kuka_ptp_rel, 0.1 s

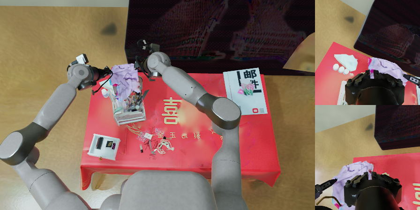R joints 21 83 -62 48 139 -34 33, 729 121 365, 41 43 -81, 11 -90 -42, 9. L joints -8 -42 41 -76 -135 32 -43, 700 252 366, 55 -23 -81, 25 -87 42, 9. Camera 63 -20 1426, 39 2 -92, 3 -100 -1

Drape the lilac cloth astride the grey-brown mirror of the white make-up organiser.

R: PTP_REL {A1 0.04, A2 -0.09, A3 -0.01, A4 0.14, A5 -0.04, A6 0.00, A7 -0.02}
R: GRIP(0.0)
L: PTP_REL {A1 -0.96, A2 0.21, A3 1.57, A4 0.00, A5 -0.42, A6 -0.34, A7 0.56}
L: GRIP(0.0)
